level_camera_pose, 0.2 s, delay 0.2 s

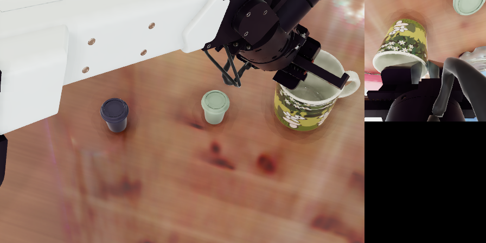R 129 539 399, 37 85 38, -77 6 63, 9. Camera 618, 0 86 51, 100 0 0
R532635350537585538423506563009

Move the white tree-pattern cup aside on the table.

R532639351536585539422504562000
